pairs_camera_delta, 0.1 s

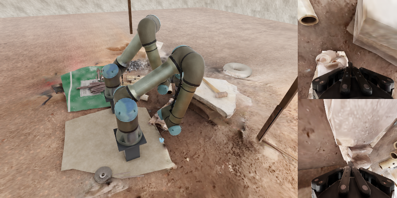R 242 65 1320, 13 8 99, -85 -51 15, 0. L 269 42 1349, 14 73 67, 90 19 -39, 0. Camera 732, 0 -80 -60

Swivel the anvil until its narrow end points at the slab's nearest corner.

R: position x=-3 y=-6 z=+1 rotation rx=+0.7 ry=-1.8 rz=-0.9 | L: position x=-7 y=-6 z=+3 rotation rx=+0.5 ry=-1.4 rz=-1.1 grip=+1
